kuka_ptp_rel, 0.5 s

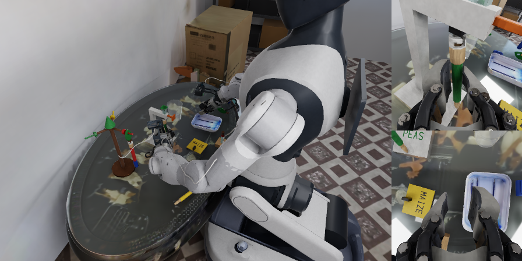R joints -100 -42 66 -125 -54 30 50, 389 -192 149, 66 18 -73, 21 -98 -5, 29. L joints 65 -83 -46 -41 73 -37 32, 501 -19 136, 50 -86 -2, -84 -50 20, 14. Camera -47 700 958, 34 -64 -69, -89 -47 0

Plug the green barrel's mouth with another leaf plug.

R: PTP_REL {A1 0.29, A2 4.43, A3 5.52, A4 3.28, A5 7.31, A6 -3.23, A7 6.18}
R: GRIP(30.0)
L: GRIP(0.0)
